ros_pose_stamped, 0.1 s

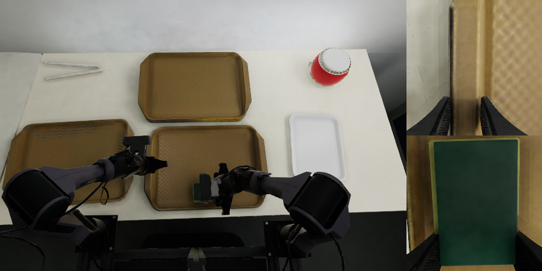R 139 -77 25, 1 26 -97, 100 6 3, 56. L 220 165 38, 26 -8 -96, 7 -99 10, 27. Camera -12 -13 942, 36 -1 -93, 3 -100 2
right_pose: {position: {x: 0.1385, y: -0.0774, z: 0.0255}, orientation: {x: -0.677, y: -0.725, z: -0.098, w: 0.086}}
right_gripper: {position: 0.0562}
left_pose: {position: {x: 0.2202, y: 0.1655, z: 0.0385}, orientation: {x: 0.990, y: 0.040, z: 0.131, w: 0.046}}
left_gripper: {position: 0.0271}

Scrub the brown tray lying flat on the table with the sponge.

right_pose: {position: {x: 0.1304, y: -0.0846, z: 0.0409}, orientation: {x: -0.682, y: -0.722, z: -0.082, w: 0.089}}
right_gripper: {position: 0.0157}
left_pose: {position: {x: 0.2200, y: 0.1656, z: 0.0385}, orientation: {x: 0.990, y: 0.039, z: 0.130, w: 0.045}}
left_gripper: {position: 0.0000}
